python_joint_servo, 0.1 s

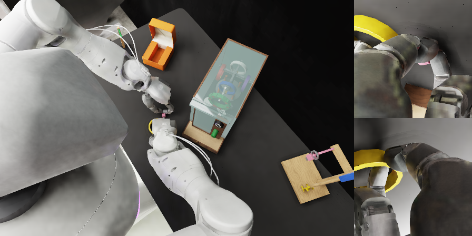R joints 76 -16 -31 86 -97 -10 -21, 310 93 10, -13 22 -97, -87 -49 0, 2, tips -42 -86 188, -40 -95 188, -23 -75 100, -5 -78 94, 15 -85 83. L joints 85 -42 -39 79 -97 -17 9, 392 137 7, -14 -24 -96, 86 -51 0, 0, tips -34 93 187, -35 98 186, -17 76 102, 2 79 96, 21 80 84. Camera 180 -208 948, 24 29 -93, 77 -64 0
right.servo_j([1.332, -0.272, -0.547, 1.496, -1.691, -0.171, -0.370])
right.gripper.move(0.002)
right.move_thumb(-0.042, -0.086, 0.188)
right.move_index(-0.040, -0.095, 0.188)
right.move_middle(-0.023, -0.075, 0.100)
right.move_ring(-0.005, -0.078, 0.094)
right.move_little(0.015, -0.085, 0.083)
left.servo_j([1.484, -0.735, -0.688, 1.380, -1.692, -0.301, 0.152])
left.gripper.move(0.000)
left.move_thumb(-0.034, 0.093, 0.187)
left.move_index(-0.035, 0.098, 0.186)
left.move_middle(-0.017, 0.076, 0.102)
left.move_ring(0.002, 0.079, 0.096)
left.move_little(0.021, 0.080, 0.084)

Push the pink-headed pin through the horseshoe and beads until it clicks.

right.gripper.move(0.000)
left.servo_j([1.481, -0.727, -0.689, 1.393, -1.696, -0.301, 0.132])
